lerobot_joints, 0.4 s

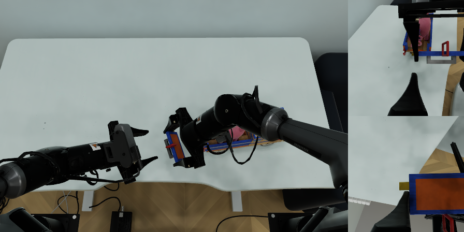R joints 41 96 -55 39 40 85, 200 0 201, -7 53 -85, -95 -30 -10, 81. L joints -33 76 -18 60 -29 -28, 193 65 228, 36 -77 -52, -93 -33 -15, 60. Camera -3 6 854, 40 -1 -92, 0 -100 1
{"right_j1.pos": 41.0, "right_j2.pos": 96.3, "right_j3.pos": -54.6, "right_j4.pos": 38.5, "right_j5.pos": 40.4, "right_j6.pos": 84.6, "right_grip.pos": 81, "left_j1.pos": -33.1, "left_j2.pos": 75.5, "left_j3.pos": -17.8, "left_j4.pos": 59.7, "left_j5.pos": -29.3, "left_j6.pos": -27.6, "left_grip.pos": 60}

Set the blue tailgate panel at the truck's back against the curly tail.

{"right_j1.pos": 41.0, "right_j2.pos": 96.2, "right_j3.pos": -54.5, "right_j4.pos": 38.5, "right_j5.pos": 40.4, "right_j6.pos": 84.6, "right_grip.pos": 40, "left_j1.pos": -35.3, "left_j2.pos": 77.5, "left_j3.pos": -17.7, "left_j4.pos": 57.7, "left_j5.pos": -30.8, "left_j6.pos": -26.4, "left_grip.pos": 59}
